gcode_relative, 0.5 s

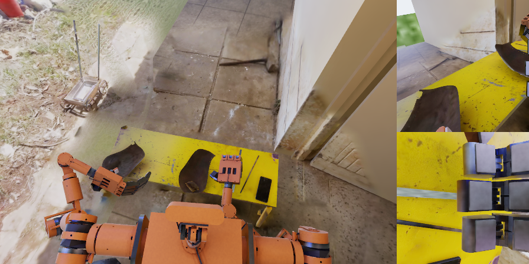R 489 -145 61, -1 -9 -100, -55 83 -7, 0, tips -140 -64 117, -98 -61 102, -72 -83 97, -53 -108 86. L 401 426 170, 93 -1 -36, 12 -94 31, 121, tips -132 38 143, -217 178 106, -191 209 105, -161 233 93. Camera -133 -17 1412, 55 4 -83, 8 -100 1

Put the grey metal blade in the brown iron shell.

T1 G91 G1 X18.0 Y-75.4 Z-21.0 A-1.1 B-1.8 C-13.2 S0.0
